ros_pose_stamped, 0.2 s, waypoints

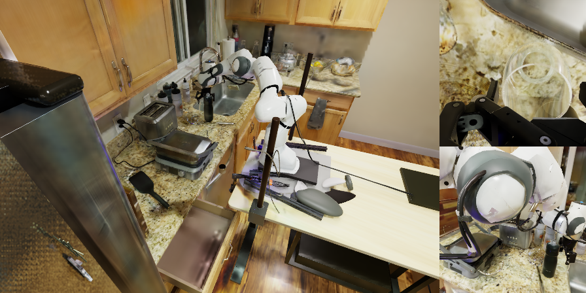R 631 -454 88, 14 4 -99, -91 -38 -15, 85. Camera -88 961 964, 29 -71 -64, -92 -38 0
pose: {position: {x: 0.6314, y: -0.4539, z: 0.0883}, orientation: {x: -0.829, y: 0.554, z: -0.049, w: 0.057}}
gripper: {position: 0.0854}

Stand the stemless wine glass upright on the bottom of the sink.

pose: {position: {x: 0.6308, y: -0.4540, z: 0.0879}, orientation: {x: -0.829, y: 0.554, z: -0.048, w: 0.059}}
